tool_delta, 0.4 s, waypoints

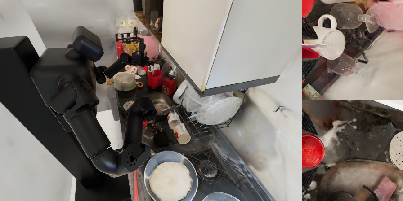R -59 764 620, -18 92 34, 89 0 45, 53. L -1 619 1177, 42 59 69, 90 -22 -37, 33. Camera 837, 0 67 74, 100 0 0

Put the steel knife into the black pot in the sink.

R500500500500500500481 L508495509506500495499
